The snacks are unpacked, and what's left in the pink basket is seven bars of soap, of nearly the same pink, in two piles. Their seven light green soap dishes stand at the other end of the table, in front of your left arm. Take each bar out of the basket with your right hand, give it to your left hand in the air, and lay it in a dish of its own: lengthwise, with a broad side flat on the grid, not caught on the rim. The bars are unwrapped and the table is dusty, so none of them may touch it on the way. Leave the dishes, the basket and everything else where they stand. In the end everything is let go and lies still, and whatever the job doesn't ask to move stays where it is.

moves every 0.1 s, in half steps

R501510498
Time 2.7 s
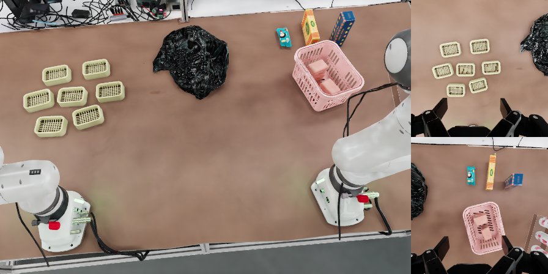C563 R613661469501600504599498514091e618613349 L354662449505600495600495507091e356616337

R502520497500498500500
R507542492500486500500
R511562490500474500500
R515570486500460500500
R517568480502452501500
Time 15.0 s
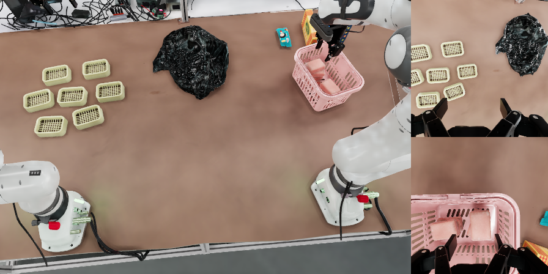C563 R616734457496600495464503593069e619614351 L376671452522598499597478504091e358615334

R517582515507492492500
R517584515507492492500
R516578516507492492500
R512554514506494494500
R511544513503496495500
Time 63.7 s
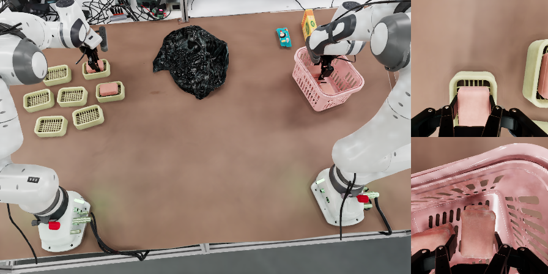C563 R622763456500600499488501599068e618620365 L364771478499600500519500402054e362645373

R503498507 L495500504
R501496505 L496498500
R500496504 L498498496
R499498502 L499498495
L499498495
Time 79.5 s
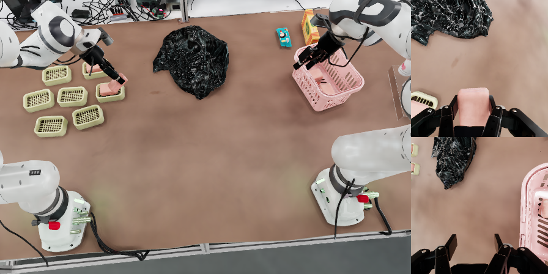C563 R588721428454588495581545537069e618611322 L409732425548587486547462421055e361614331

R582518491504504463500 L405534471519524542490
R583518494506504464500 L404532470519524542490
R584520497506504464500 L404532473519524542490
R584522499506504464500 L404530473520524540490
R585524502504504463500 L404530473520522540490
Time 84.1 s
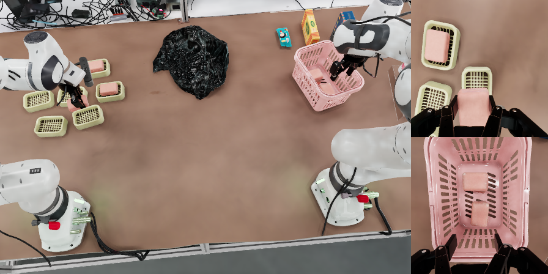C563 R630736429498600500594502535069e616611324 L366749411499600500533500406055e362611316

hold
hold
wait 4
R501510503 L502508501
R501520503501502498500 L502514501
R502548504501508498500 L500536500
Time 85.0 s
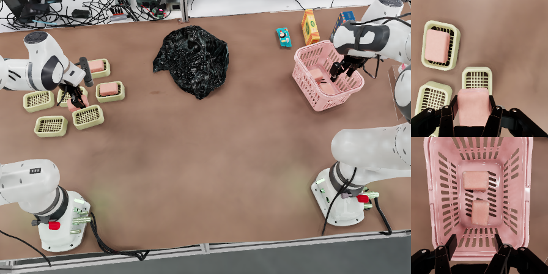C563 R630736428498600500594502535069e616611325 L366749412499600500533501406055e362611317

R503576507501516498500 L499558497
R503594511501518498500 L500572496498502499490
R502608513498516499500 L500580496
R500614516498512499500 L499582497
R499588518498508499500 L497560501
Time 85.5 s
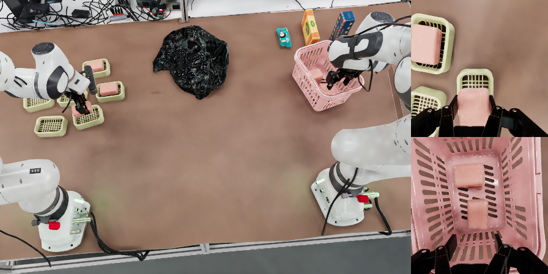C563 R631750427499600501596501527069e618611332 L366761411499600500532500405055e360613326

R499582518499506502500 L497546501
R499574518 L496534502
R499568518 L497526505
R498564515 L497522505
R499560513 L497520505
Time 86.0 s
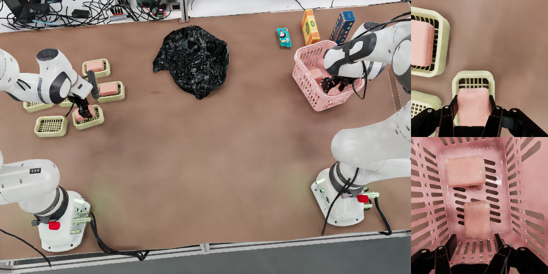C563 R631760427499600500597501526069e620612343 L366767410500600500532500405055e358614332

R500552512 L498518503
R500546512 L497516505
R502540513 L497514505
R502536513 L497512505
R502534513 L497512505
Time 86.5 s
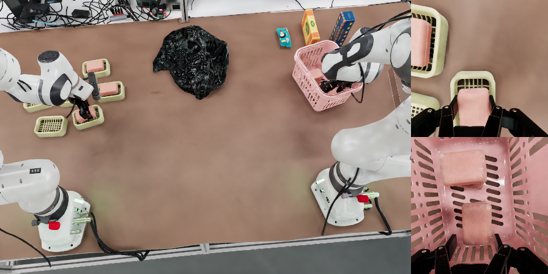C563 R630765427499600500597501526069e622613348 L366769410500600500532500405055e358615334

R503536511 L499514506
R503534511 L499514506
R503530511 L500512504
R503526511 L500508504
R503522511 L499506506
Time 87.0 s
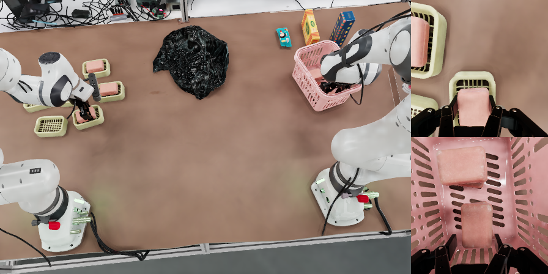C563 R630767427499600500597501526069e622614351 L366770410500600500532500405055e357616336

R504518512 L499504506
R503516511 L499504506
R504512509 L499504506
R502508508 L499502506
R500502507 L499502506
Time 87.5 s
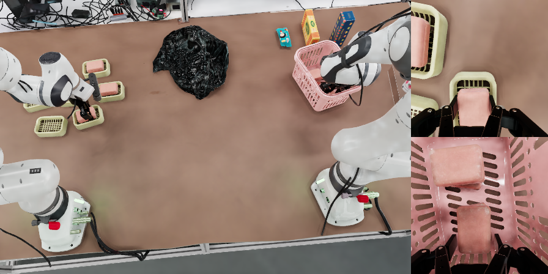C563 R631770428499600500597501524069e623615354 L366771411500600500532500405055e357616336

R497498505 L498500503
R496496502
R498496499
R499496497
R500498496
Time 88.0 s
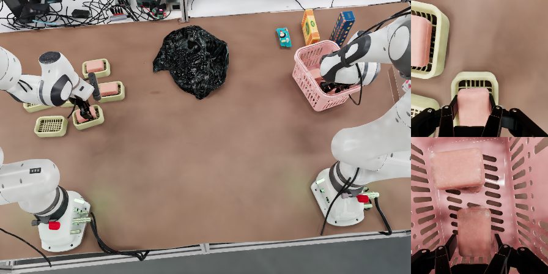C563 R631770429498600500597501524069e623615354 L366771411500600500533500405055e357616337

R500498496
R500498496
R500498496
R500498496
R500498496
R500498496
R500498496
R500498496
R500498496
R500498496
R500498496
R500498496
R501496498
R501496498
R501496498
R501496498
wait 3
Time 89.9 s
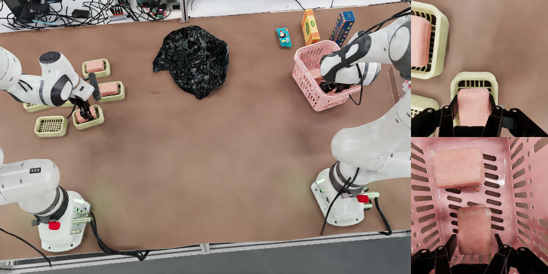C563 R631770429499600500597501524069e623615354 L366771411500600500532500405055e357616337

hold
hold
hold
R499502502500500500460 L500498500500500500514
R499502502500500500460 L500498500500500500512
R499502502500500500460 L500498500500500500512
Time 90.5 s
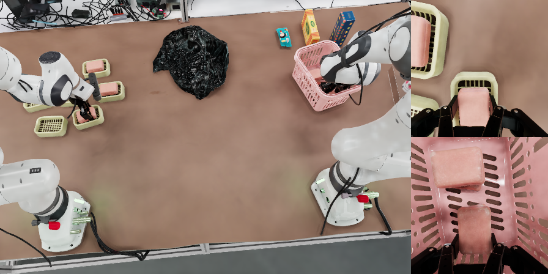C563 R631770429499600500597501524054e623615353 L366771411500600500532500405062e357616337

R499502502500500500460 L500498500500500500508
R499502502500500500460
R499502502500500500460
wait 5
R499486502 L501492498
R499472502 L501480498
R499432502 L503446499
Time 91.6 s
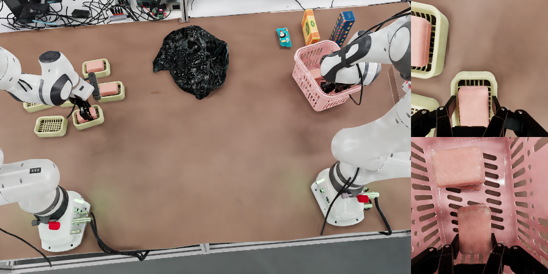C563 R631769428499600500597501525054e623614351 L366770411499600499532499405066e358615335

R501392503 L505414503
R499356506 L516396508500498496500
R496334507 L528388512500496493500
R485342505 L537404515500494488500
R476360504504500505490 L545426518498492485500
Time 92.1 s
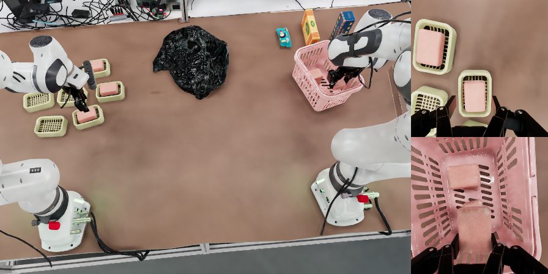C563 R632746428501600499597499524054e618611334 L368753412501600498533498406066e361612322

R468384506505500508490 L550446518496492484500
R452400511503498514490 L563458524493490477500
R440408515502498520490 L576460529491486472500
R434412516503496523490 L580460534491486469500
R425416520503494530490 L585462537489484468500
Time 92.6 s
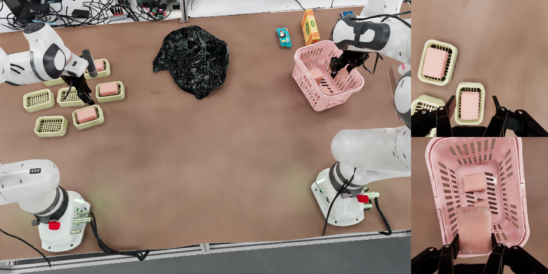C563 R626730428497600499597503523054e615611321 L378744414514599494539489409066e362611319

R415420521503492537490 L586464540488484465500
R405428522503492542490 L591468543485482463505
R397434524504492544490 L591472547486482461505
R391446526503492546490 L591474550484482460506
R388454526504490547490 L590476552484482460500
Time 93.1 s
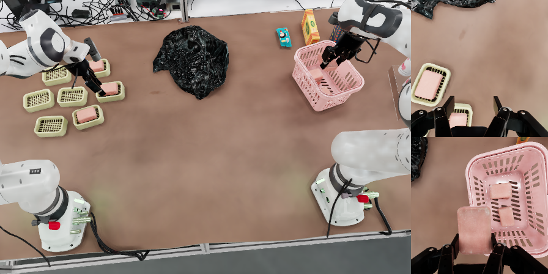C563 R611720430476597499594523525054e616611318 L392736417534593489545474415071e362612321

R386462527504490547490 L588476551484482460500
R386468530503490546490 L587476553485482463500
R385474531503492546490 L587476553485482463500
R385476536503492546490 L587474553485480463500
R386480539503492546490 L587474553483480462500
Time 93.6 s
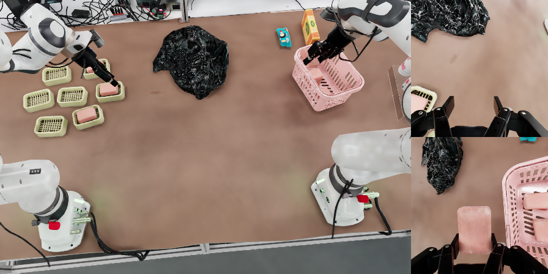C563 R592716430454589498585545527054e618611319 L407729423555583486545457422072e361613328

R387480540503492546490 L587474553483480462500
R386480541503492546490 L587474553483478462500
R386478541503492546490 L587474553482478464500
R388478542503492546490 L587476553482478464505
R388478542503494546490 L587474553479478464505
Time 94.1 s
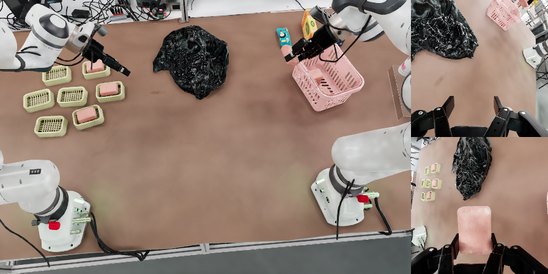C563 R573714432434575496571564530054e619611326 L421721428573567487542442430075e360615333

R390478543504494547490 L587474553479478464507
R390478543504494547490 L586474552479478464500
R392478544504494547490 L585476553479478464500
R391478546505496545490 L585476553479478464500
R392478547505496545490 L585476553479478464500
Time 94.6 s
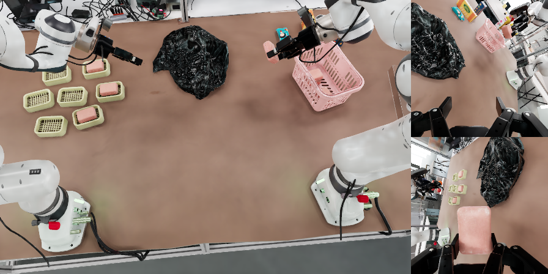C563 R555711434418556494552580531054e618611336 L436714433587549490534428440079e360617339

R391478546504496544490 L582476554478478466500
R391480546504496544490 L582478554477478465500
R390480548504498544490 L582478554477478465500
R390482548505498545490 L583482552477478465500
R390484548506498544490 L584484551477478465500
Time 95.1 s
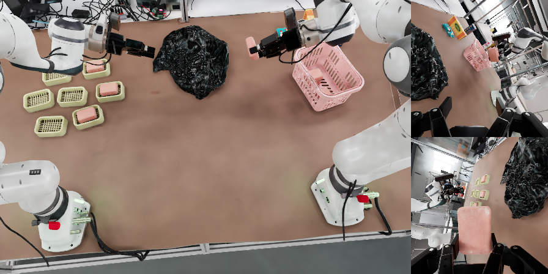C563 R536708436407534490530590532054e616613347 L450706438596529497523417450079e360620344

R390484548506498544490 L587488550478478466500
R390486548506500544490 L587492550478478466500
R391486546505500543490 L587498550480478467500
R390490543504502540490 L587506550483480471500
R389490541504502535490 L587512550485482475500
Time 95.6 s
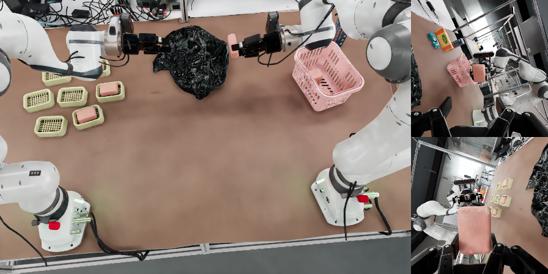C563 R518706438402512487508594532054e611618360 L466700441600508504509409461079e362623350

R390492539505502531490 L587518550486484480500
R391492535506504525490 L589522549489486487500
R396492533505506519490 L586526547491488492500
R407494530505506515490 L578528545491488495500
R420498531505508510490 L566530545492488498500
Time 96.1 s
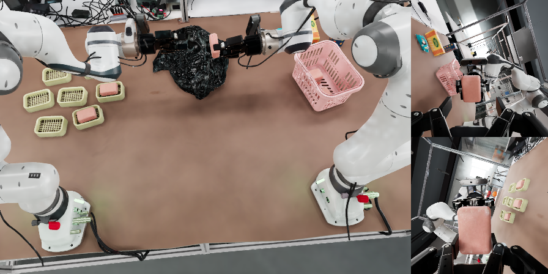C563 R501705438401501485496595531054e606622367 L481698444600500507502407464079e365627356

R444502534506508506490 L545532541494490499500
R453504535506510506490 L537534539493490500500
R459504536506510506490 L534534537493490500500
R459504536504510505490 L535536535493490500500
R461506535505510503490 L536536533495492501500
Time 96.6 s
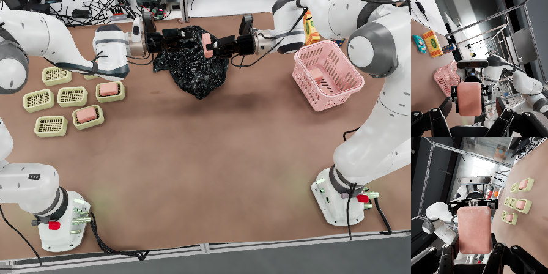C563 R495704438401501484495595532054e604623369 L487698445600499507502407464079e367629358

R462506533505510503490 L534536532495492501500
R464506532504510505490 L529536534495490501500
R469504533504510505490 L527538533493490503500
R473506533504510505490 L525538532492490502500
R475506534504512505490 L526538530492492502500
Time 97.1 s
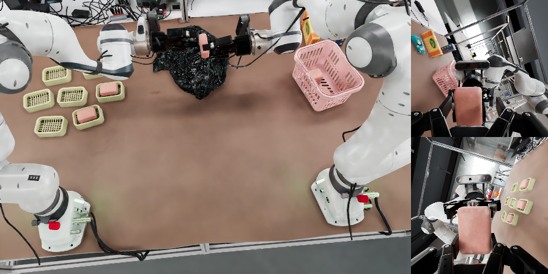C563 R492704437401501484495595532054e603624369 L490698446600499507502407463079e369630359

R478506533504512505490 L522536530493492500500
R479506534505510503490 L516538531493492500500
R480506533505510503490 L512538531492490502500
R482506534505510503490 L509538528492490502500
R483506532505510503490 L510538527492490502500
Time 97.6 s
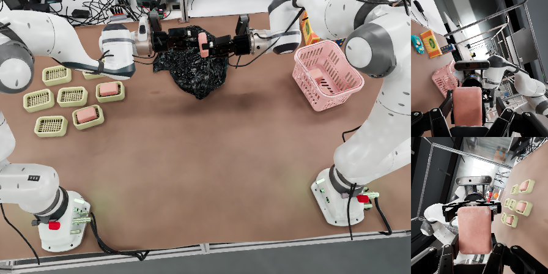C563 R491704439401500486496594533054e603624369 L491698447600499508502407464079e369631360

R485506526502508504490 L510536527492492502500
R487506518 L510532522495494501500
R494504510 L509522517
R499502506 L503512511
L499502506
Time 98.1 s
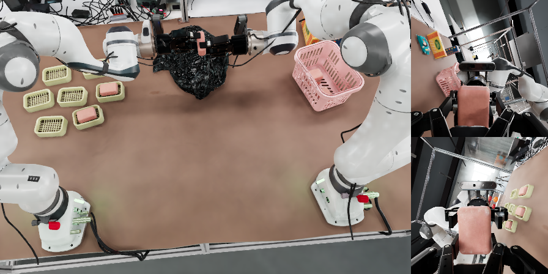C563 R489706442401499489495594534054e602626372 L493703450599500511503406467079e370634363

R503496499 L497496501
R504496498 L497494498
R504496498 L498496496
R504496498 L497498493
R504496498 L497498493
R504496498 L497498493
R504496498 L496498495
R504496498 L496498495
R504496498 L496498495
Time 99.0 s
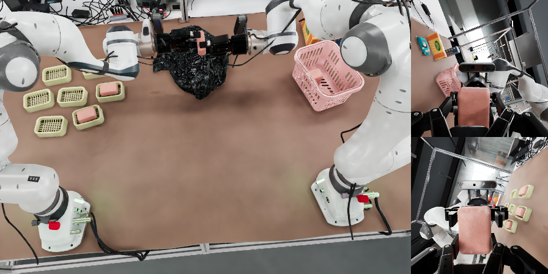C563 R489706442401499489495594534054e602626372 L493702450599500511503406466079e371634363

R504496498 L497498493
R504496498 L497500493
R504498498 L497502493
R504500498 L497504493
R504502498 L498502496
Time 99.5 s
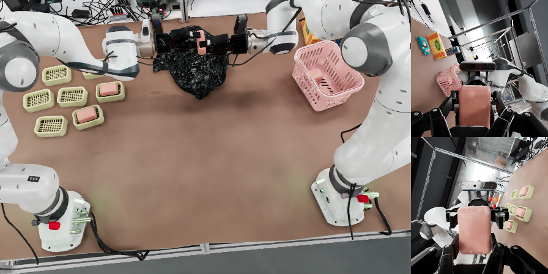C563 R489705442401499489495594534054e602625371 L493702450599500511504406466079e371634363

R502502497
R502502497
R502502497
hold
hold
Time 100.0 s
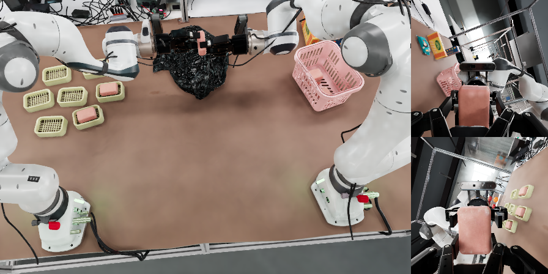C563 R489705442401499489495594534054e602625371 L493702449599500511504406466079e371634362

hold
hold
hold
L500500500500500500460
L500500500500500500460
L500500500500500500460
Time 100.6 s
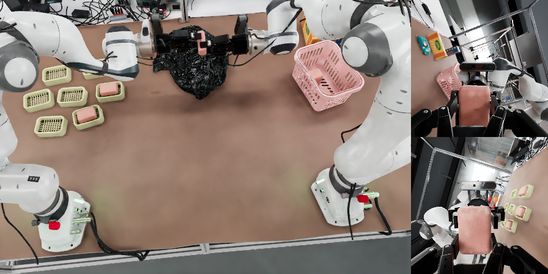C563 R489705442401499489495594534054e602625371 L493702449599500511504406466058e371634362

L500500500500500500460
L500500500500500500460
L500500500500500500460
L500500500500500500460
hold
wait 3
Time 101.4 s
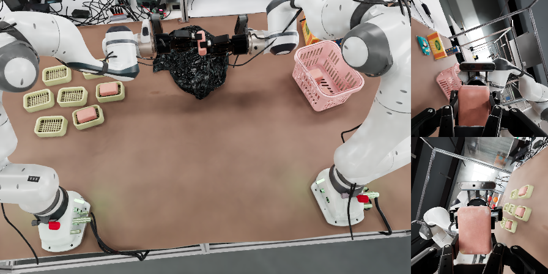C563 R490705442401499489495594534054e602625371 L493702449599500511504406466054e371634362

R498498499500500500515
R498498499500500500515
R498498499500500500515
R498498499500500500510
hold
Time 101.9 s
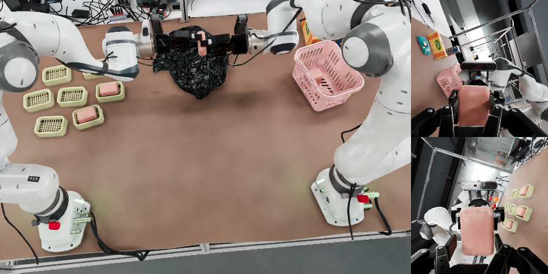C563 R489704441401499489495594534069e602625371 L493703449599500511504406466054e371634362

R502504501
R502506501
R502506501
R502506501
R502506501
R501506503
R510504503 L488498500
R517504506 L477498500
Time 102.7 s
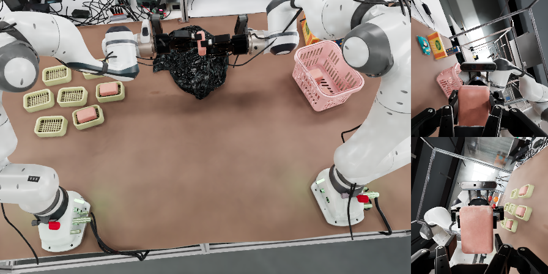C563 R490705441401499489495594533069e603625371 L492702450599500511504406466054e370633362

R543502507503498499500 L448500494
R563502508 L424500487501502503490
R575498503505496499500 L410500479
R585498498508490495500 L400504472505510508490
R590498491512486491500 L400508465508516514490
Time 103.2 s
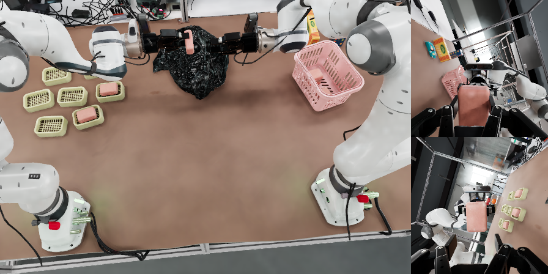C563 R501706445400500490497594534069e606624371 L479703451599502513506406466054e366630359

R589498488517480487500 L401514464511520521490
R588500490522478483500 L402516465512522523490
R588502490524474479500 L406520467513524529490
R584504492528472477500 L407524468512526531490
R583506498531470476500 L407528468513528533490
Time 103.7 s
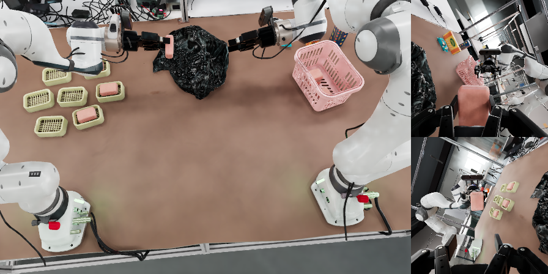C563 R517708445403514480504589545069e610622369 L460706449598517504517412456054e361626354

R581508502532468475500 L409532469513528533490
R581512505532466475500 L408534470513528533490
R583514506532466475500 L409536473514528532490
R585516507532466475500 L409536476513528533490
R586518505532466475500 L408536478513528533490
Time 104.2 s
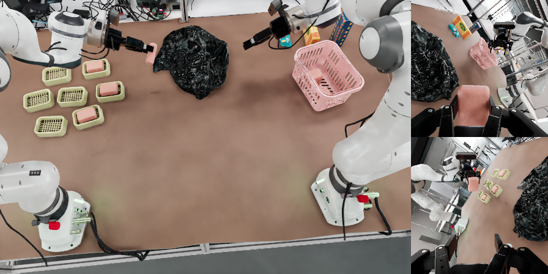C563 R533710447411534469509579561069e613622368 L442713446592538493528422444054e359623351

R587518506532466475500 L408534482514528534490
R587516506532466475500 L409532485515528533490
R590516505532466475500 L408532487515528533490
R592514506530466474500 L406534485515528533490
R592514506530466474500 L404536484515528533490
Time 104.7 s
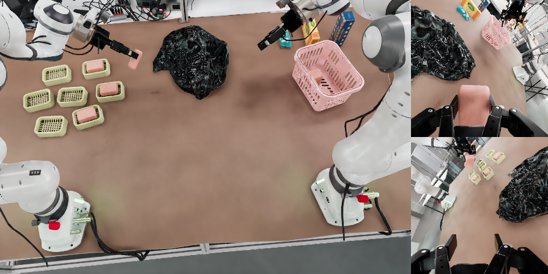C563 R548714449424554464510564576069e614621367 L426719444581557487535435433054e357622349

R592514506530466474500 L403536483515528533490
R594516507530466474500 L402536485515530533490
R595516508530466474500 L402536485517530534490
R596518511530468474500 L401536487516530535490
R595518513531468472500 L400536489516528535490
